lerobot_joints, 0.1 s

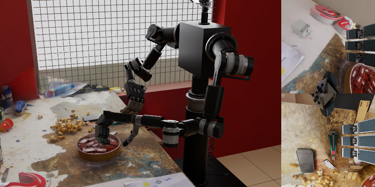R joints 112 -60 -108 -108 -110 -70 118, 332 -148 71, 31 -42 -86, -66 -74 12, 48, tips -112 -61 134, -112 -116 134, -89 -137 135, -65 -154 128. L joints -96 -69 -141 89 -83 -83 -76, 580 375 150, 25 32 -92, 96 -21 19, 58, tips -112 60 135, -120 128 137, -94 145 136, -70 163 128. Camera 938 1678 887, -32 -88 -34, -94 34 0
{"right_j1.pos": 112.3, "right_j2.pos": -59.6, "right_j3.pos": -107.7, "right_j4.pos": -108.2, "right_j5.pos": -109.5, "right_j6.pos": -70.2, "right_j7.pos": 117.8, "right_grip.pos": 42, "right_thumb_x.pos": -112.2, "right_thumb_y.pos": -61.1, "right_thumb_z.pos": 133.6, "right_index_x.pos": -112.3, "right_index_y.pos": -116.2, "right_index_z.pos": 134.1, "right_middle_x.pos": -89.0, "right_middle_y.pos": -136.5, "right_middle_z.pos": 134.8, "right_ring_x.pos": -64.6, "right_ring_y.pos": -154.2, "right_ring_z.pos": 127.8, "left_j1.pos": -96.3, "left_j2.pos": -69.2, "left_j3.pos": -141.5, "left_j4.pos": 89.0, "left_j5.pos": -83.1, "left_j6.pos": -82.9, "left_j7.pos": -75.8, "left_grip.pos": 51, "left_thumb_x.pos": -112.0, "left_thumb_y.pos": 60.4, "left_thumb_z.pos": 134.6, "left_index_x.pos": -120.4, "left_index_y.pos": 127.8, "left_index_z.pos": 136.9, "left_middle_x.pos": -94.0, "left_middle_y.pos": 144.7, "left_middle_z.pos": 135.8, "left_ring_x.pos": -70.3, "left_ring_y.pos": 163.5, "left_ring_z.pos": 127.8}

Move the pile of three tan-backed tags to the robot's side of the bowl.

{"right_j1.pos": 115.7, "right_j2.pos": -62.6, "right_j3.pos": -108.3, "right_j4.pos": -99.0, "right_j5.pos": -102.8, "right_j6.pos": -77.1, "right_j7.pos": 107.5, "right_grip.pos": 42, "right_thumb_x.pos": -112.2, "right_thumb_y.pos": -61.4, "right_thumb_z.pos": 133.5, "right_index_x.pos": -111.6, "right_index_y.pos": -115.3, "right_index_z.pos": 133.9, "right_middle_x.pos": -89.1, "right_middle_y.pos": -136.7, "right_middle_z.pos": 134.8, "right_ring_x.pos": -64.0, "right_ring_y.pos": -153.3, "right_ring_z.pos": 127.7, "left_j1.pos": -96.3, "left_j2.pos": -69.2, "left_j3.pos": -141.5, "left_j4.pos": 89.0, "left_j5.pos": -83.1, "left_j6.pos": -82.9, "left_j7.pos": -75.8, "left_grip.pos": 50, "left_thumb_x.pos": -112.4, "left_thumb_y.pos": 61.1, "left_thumb_z.pos": 134.0, "left_index_x.pos": -120.3, "left_index_y.pos": 127.7, "left_index_z.pos": 136.9, "left_middle_x.pos": -94.1, "left_middle_y.pos": 144.8, "left_middle_z.pos": 135.8, "left_ring_x.pos": -70.3, "left_ring_y.pos": 163.4, "left_ring_z.pos": 127.8}
